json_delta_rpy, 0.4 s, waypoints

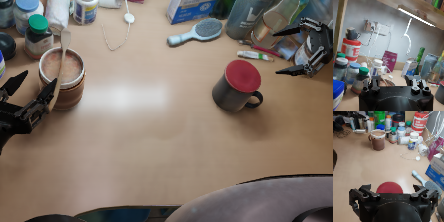R 461 -244 203, 13 75 -65, 99 -17 0, 101. L 373 255 197, 87 -46 -15, -40 -86 30, 60. Camera -3 212 828, 43 -26 -86, -10 -96 25

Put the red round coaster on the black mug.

{"done": true}
